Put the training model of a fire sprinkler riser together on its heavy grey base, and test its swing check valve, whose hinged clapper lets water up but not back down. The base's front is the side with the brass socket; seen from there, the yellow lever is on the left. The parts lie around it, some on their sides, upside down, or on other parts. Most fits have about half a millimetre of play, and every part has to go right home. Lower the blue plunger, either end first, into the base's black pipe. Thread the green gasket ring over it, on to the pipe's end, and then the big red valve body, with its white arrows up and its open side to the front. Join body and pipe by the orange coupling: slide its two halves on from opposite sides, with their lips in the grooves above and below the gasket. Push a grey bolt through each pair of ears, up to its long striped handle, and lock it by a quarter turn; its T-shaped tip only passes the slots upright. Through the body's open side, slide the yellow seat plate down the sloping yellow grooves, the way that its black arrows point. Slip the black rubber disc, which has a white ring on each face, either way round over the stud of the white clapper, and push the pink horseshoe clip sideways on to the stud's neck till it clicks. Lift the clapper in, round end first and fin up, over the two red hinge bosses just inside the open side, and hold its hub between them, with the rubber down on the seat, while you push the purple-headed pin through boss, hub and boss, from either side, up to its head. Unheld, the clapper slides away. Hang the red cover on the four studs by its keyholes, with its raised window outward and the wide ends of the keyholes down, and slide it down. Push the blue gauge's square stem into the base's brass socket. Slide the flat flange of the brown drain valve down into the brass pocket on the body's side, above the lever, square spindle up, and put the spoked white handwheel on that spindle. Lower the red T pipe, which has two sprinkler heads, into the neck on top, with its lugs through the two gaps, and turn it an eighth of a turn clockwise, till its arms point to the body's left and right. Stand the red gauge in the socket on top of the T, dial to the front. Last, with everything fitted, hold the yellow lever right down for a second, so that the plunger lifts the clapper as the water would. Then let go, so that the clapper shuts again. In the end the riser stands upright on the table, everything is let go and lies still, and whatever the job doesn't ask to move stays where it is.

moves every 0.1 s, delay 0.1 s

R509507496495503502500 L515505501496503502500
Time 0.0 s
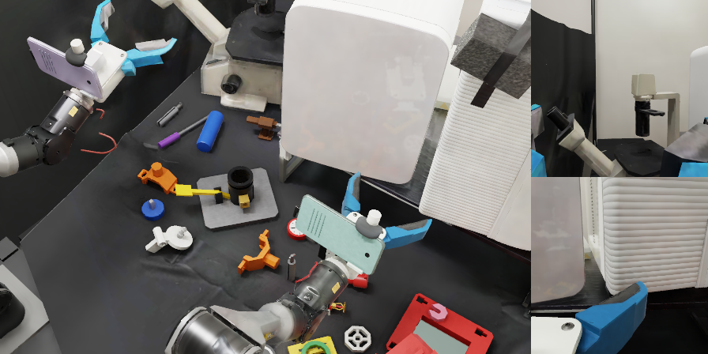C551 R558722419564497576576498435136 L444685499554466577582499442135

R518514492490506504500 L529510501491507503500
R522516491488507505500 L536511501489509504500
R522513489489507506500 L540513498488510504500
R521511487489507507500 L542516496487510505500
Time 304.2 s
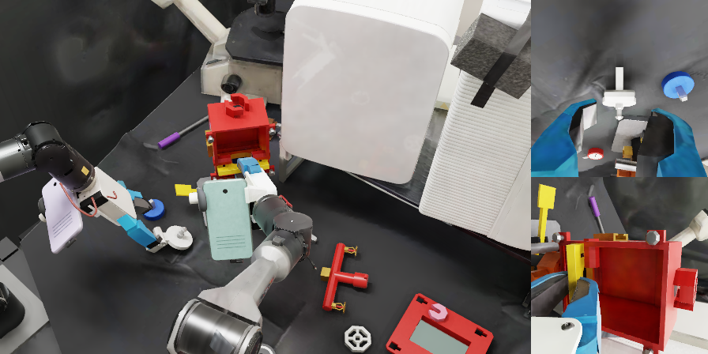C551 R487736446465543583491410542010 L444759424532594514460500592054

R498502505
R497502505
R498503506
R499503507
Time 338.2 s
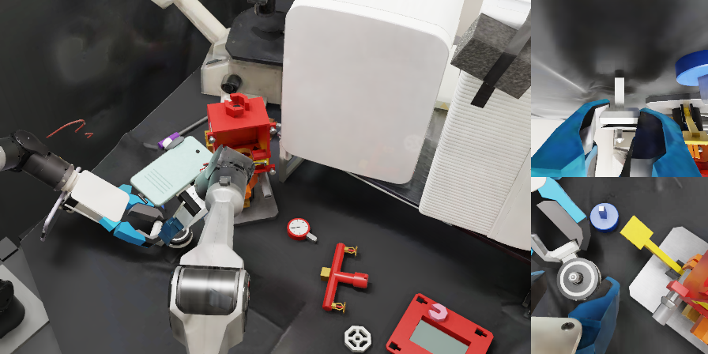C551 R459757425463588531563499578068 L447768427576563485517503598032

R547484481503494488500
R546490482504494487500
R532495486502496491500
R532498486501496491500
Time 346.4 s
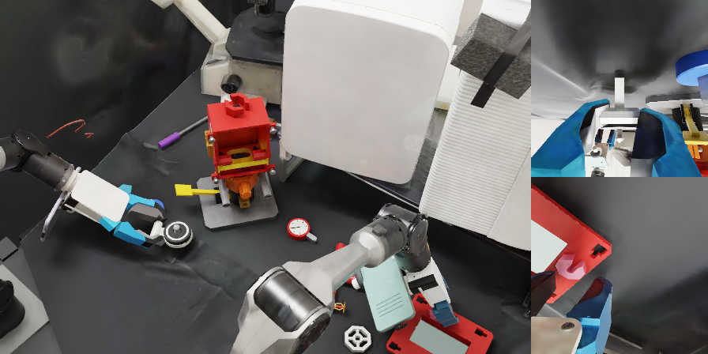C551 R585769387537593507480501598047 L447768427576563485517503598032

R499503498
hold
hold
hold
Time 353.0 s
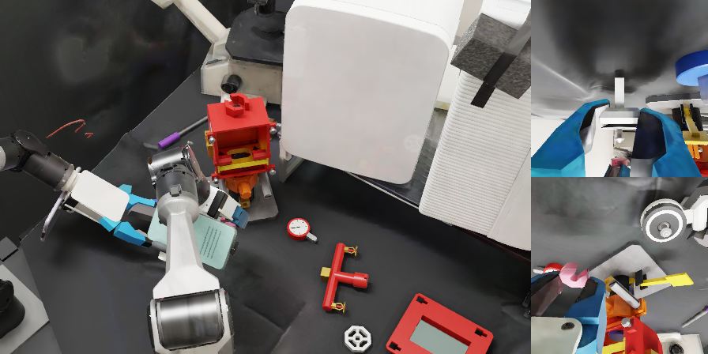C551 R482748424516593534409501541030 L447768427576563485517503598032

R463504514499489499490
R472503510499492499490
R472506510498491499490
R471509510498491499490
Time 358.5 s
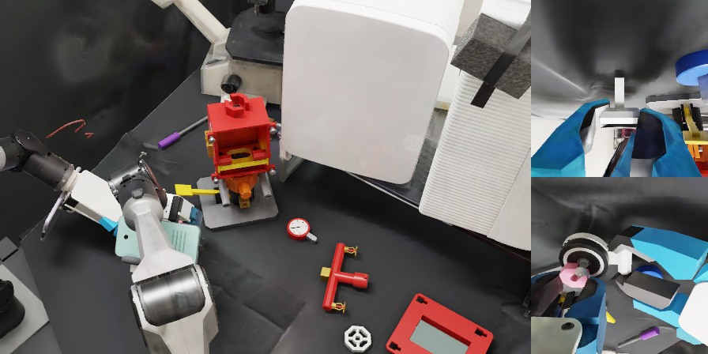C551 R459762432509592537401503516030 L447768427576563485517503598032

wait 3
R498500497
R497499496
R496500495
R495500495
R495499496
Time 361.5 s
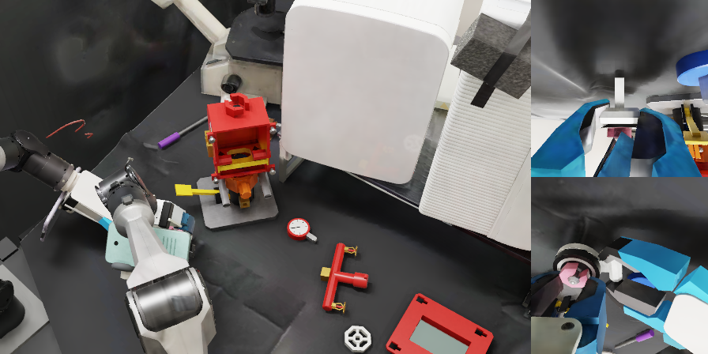C551 R455762429510592537401504517030 L447768427576563485517503598032

R499499500501500500516
R499499500501500500516
R499499500500500500513
R503500500
R505499502
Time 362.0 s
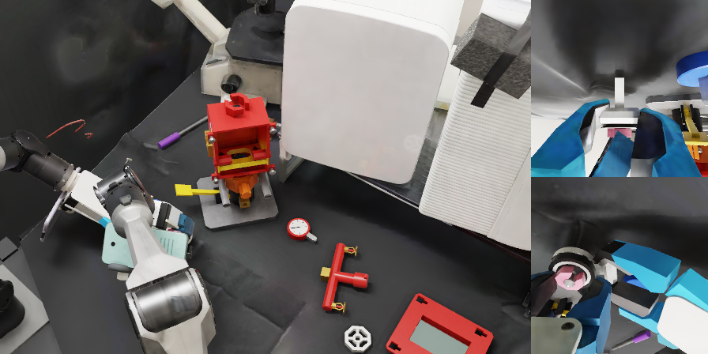C551 R453762428508593537401502516045 L447768427576563485517504599032

R504499503
R504499502
R504486502
R503473501
R506462496504503501500
R508457491506505503500
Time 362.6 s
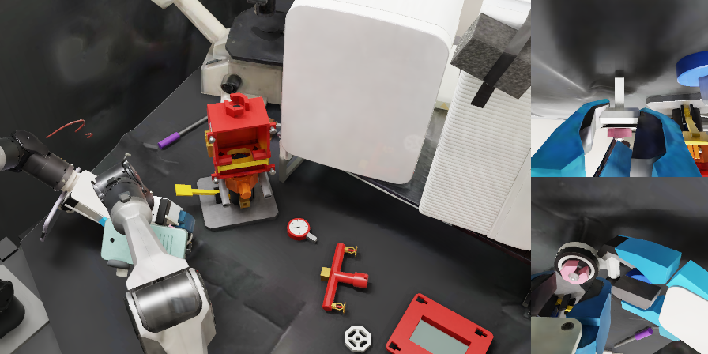C551 R454758428509593536402503517045 L447768427576563485517503598032

R508464491506506503500
R514469487508509504500
R520471483510512504500
R519476486510510503500
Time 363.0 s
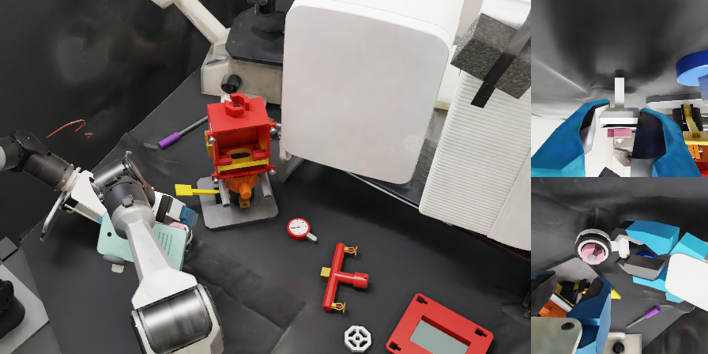C551 R459746422510590542404498528045 L447768427576563485517503598032

R522474487512512504500 L500486500
R526472485514513505500 L500472500
R530470483516515507500 L513463496499496504490
R533468483517516507500 L526458487497493506490
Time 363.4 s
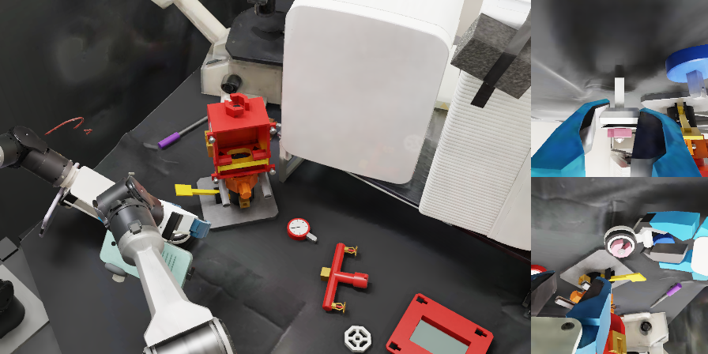C551 R466739415513586549409491540045 L447766429575565488515501599032

R532470484516515507500 L535465479495491508490
R531471485515514506500 L537475481495490509490
R524477490512510504500 L529484487497491507490
R525478491512510504500 L528488491498491506490
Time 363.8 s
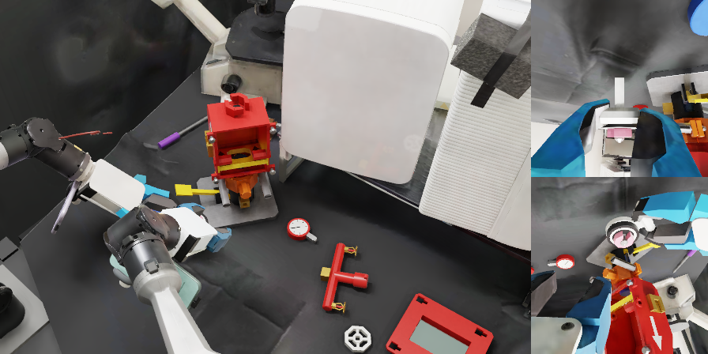C551 R476730408518579559419478554045 L457758424568573492507504600032

R529477489512511504500 L530489492499491506490
R528479489511510503500 L529489493499492506490
R530477489510510503500 L531492494498491506490
R534477488509510502500 L531495494498491507490
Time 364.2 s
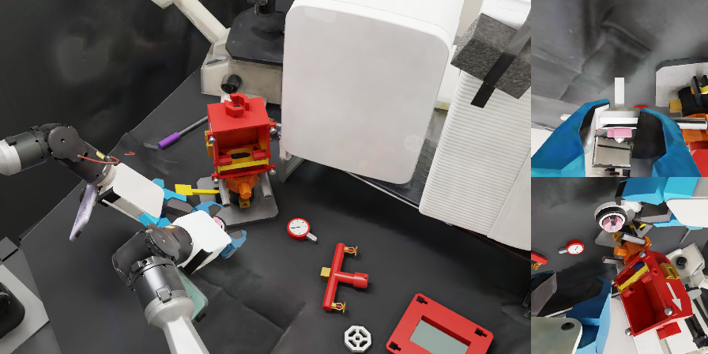C551 R484724404521572566427467559045 L466756421562578497498505600032

R538477486509511502500 L532496494499490507490
R541476488509510502500 L534497494499489508490
R541476490508509501500 L536498494499489508490
R538476492507507501500 L535498494499489508490
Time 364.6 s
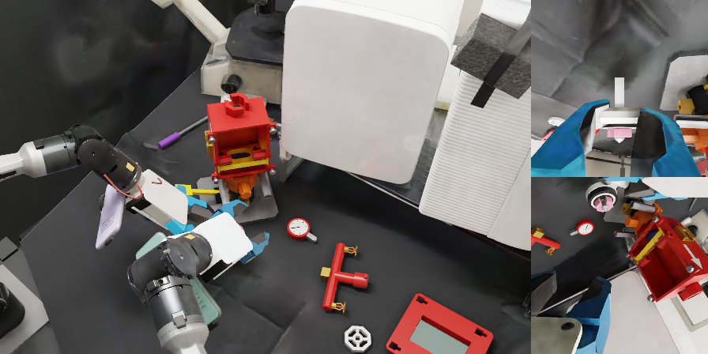C551 R498716398529566570438458566045 L478757418553585503487505599032

R521484498504503500500 L535502492499489509490
R506488503504499500500 L535505491499489510490
R499490506504498500500 L526504494499491507490
R497491506503498500500 L520507496500492506490
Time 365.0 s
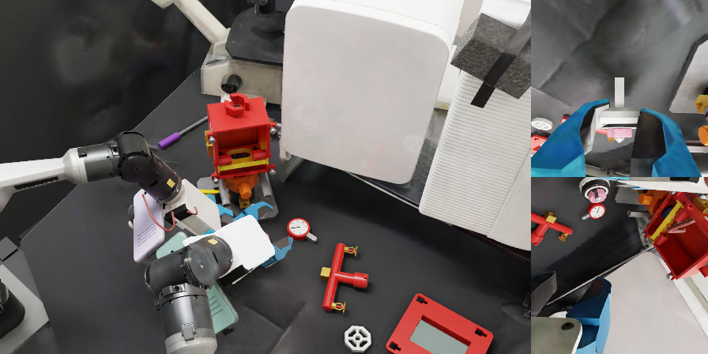C551 R503714396531565569440456568045 L490761414542590506477504597032

R498492506503498500500 L516509497500493506490
R498492506503498499500 L514509499501493505490
R498493505503498499500 L512508499501494504490
R498495503 L510504499501495503490
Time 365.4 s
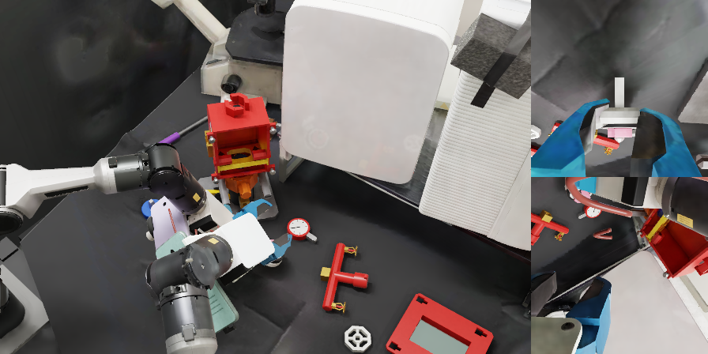C551 R503713397530564570440456566045 L494766413536593509470503595032

R500497502 L506502500501496502490
R500498500 L503501502
R501499500 L501500502
L501501503
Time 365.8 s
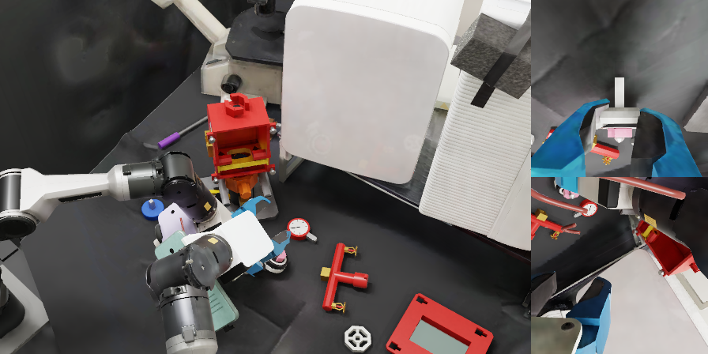C551 R503712397530563572439454565045 L496769412533594509467502594032

L501502502
L502501502501499499490
L503499502
L501498502
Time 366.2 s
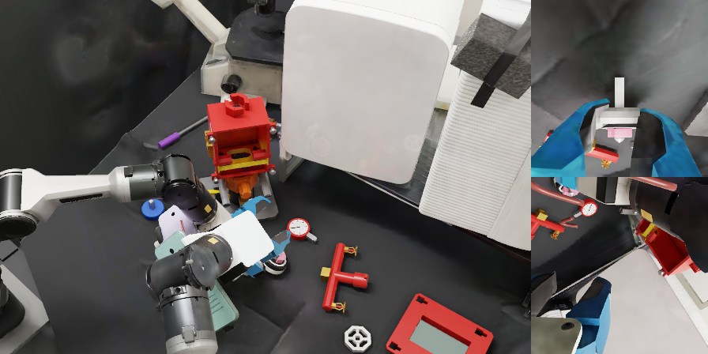C551 R503712397530563572439454565045 L496771412533594509467502594032

L501498502
L501498502
L501498502
L501498502
L501498502
L501498502
L501498502
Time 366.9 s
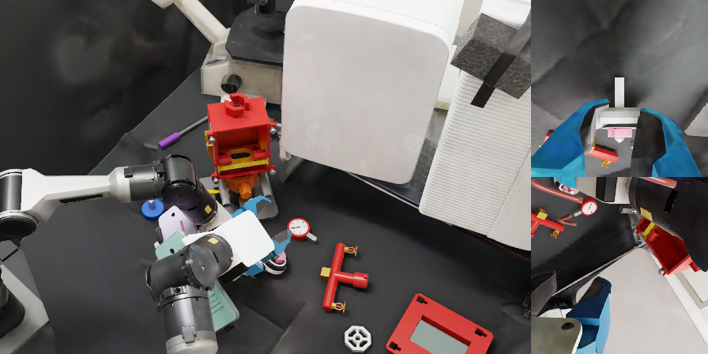C551 R503711397530563572439455565045 L496771412533594510466502594032

L501498501
L500498501
hold
hold
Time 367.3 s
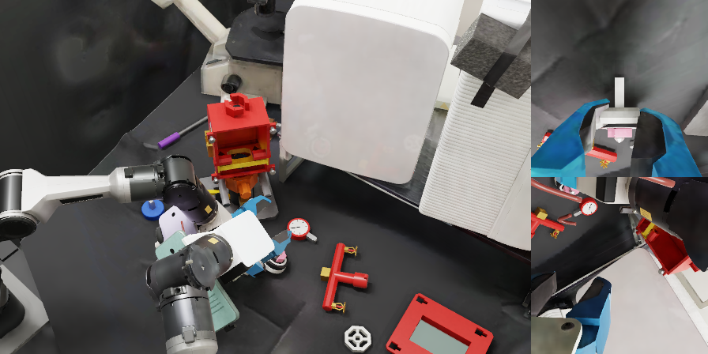C551 R503711397530563572439455565045 L496771412533594510466502594032

L500500500
L500501500
L500503500
L500504500
L500500500
L500500500
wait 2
L499502499
L499503499
L500504500
L499505500
L499507500
L500508499
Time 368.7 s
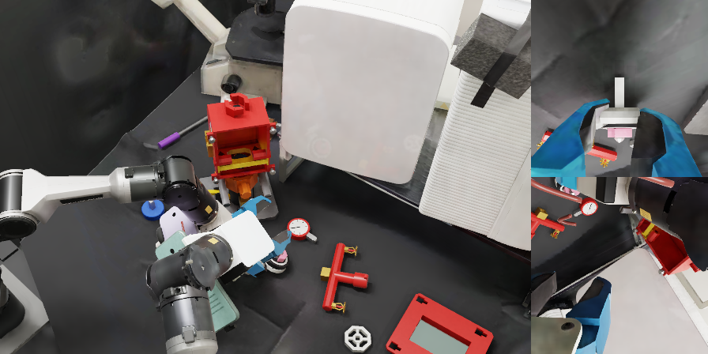C551 R503712397530563572439455565045 L497771413533594510466502594032

L500500500
L500500500500500500490
hold
hold
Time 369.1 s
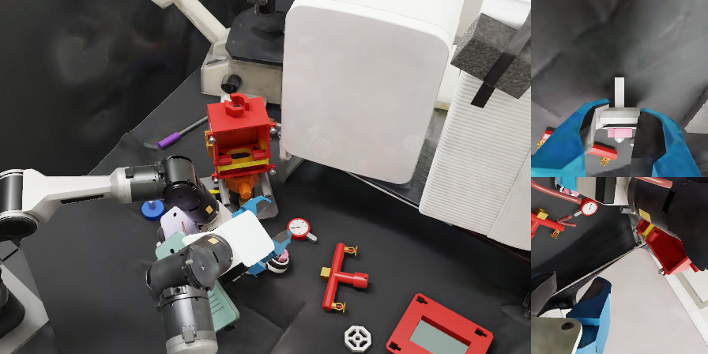C551 R503712397530563572439455565045 L497771413534594511466502594032

hold
L499501500500500500517
L499501500500500500517
L499501500500500500513
L498502499
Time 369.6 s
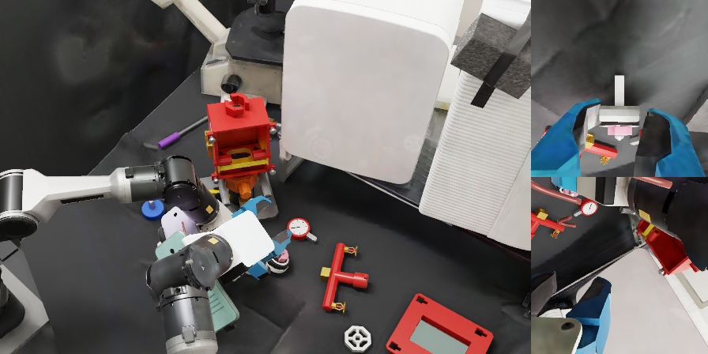C551 R503712397530563572439455565045 L498771413535593511466502594047

L497502499
L498501499
L495487498
L491473497
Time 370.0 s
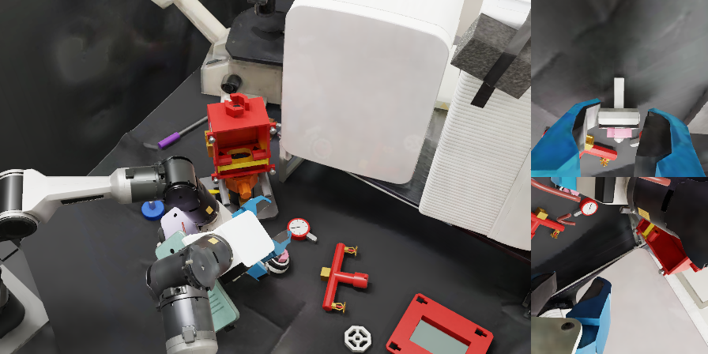C551 R503712397530563572439455565045 L497771413534593511466502594047

R499503503496497496500 L484463498501499497500
R497506506494493491500 L478458500502498495500
R497507507493492490500 L478465501502498495500
R497508507492492489500 L473475508501496497500
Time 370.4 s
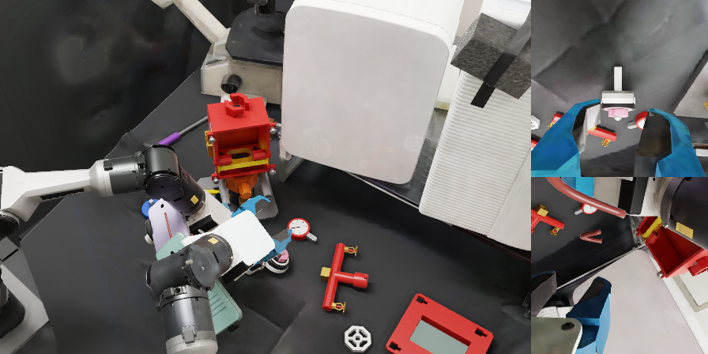C551 R503711398530563572434459563045 L493759412538592512466502594047

R496510508491491489500 L469482517501495499500
R496510509491491488500 L465483524502493499500
R496509508491491488500 L464487530502493499495
R495509508491491489500 L465492532502492499495
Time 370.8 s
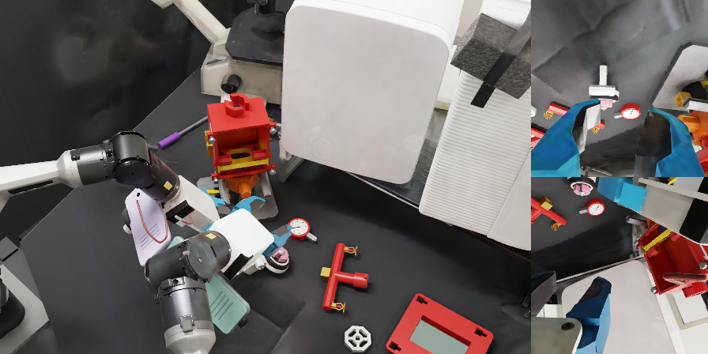C551 R502714400531565569424473559045 L485752417541590516461502592046

R495509508491491489500 L467495534502493499500
R497506506493494492500 L479497524502496500500
R497506505494494492500 L482498525502496498500
R497506505493493491500 L480499529503496497500
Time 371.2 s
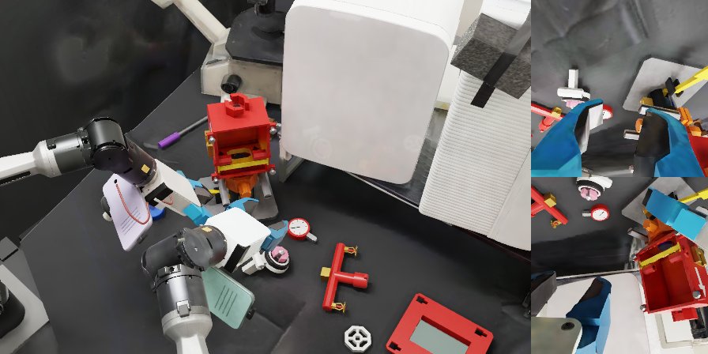C551 R500717402531568566416487552045 L475750427540589520453501588043

R496508506492492489500 L475500535503495497500
R497507505493494492500 L483499526503497498500
R497506505493494492500 L484500526502497497494
R496507505493493491500 L483502529502496497494
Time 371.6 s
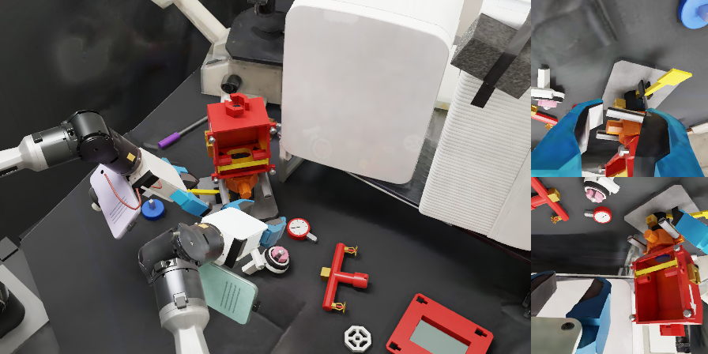C551 R499719404532570564410500544045 L467751437541588526448499585040

R495508506492492490500 L479504534503495497500
R497507504494494493500 L485502524502497497500
R497507504493494493500 L486502524502497497500
R496508505493493492500 L485503528501497496500
